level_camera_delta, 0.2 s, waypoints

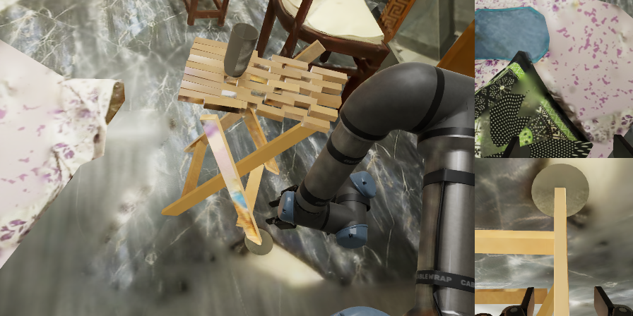R 333 974 626, -56 82 14, -22 1 -97, 61. L -488 288 204, -20 88 43, 91 1 41, 88. Camera 1169, 18 75 64, 97 -23 0

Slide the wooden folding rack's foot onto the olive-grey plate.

done
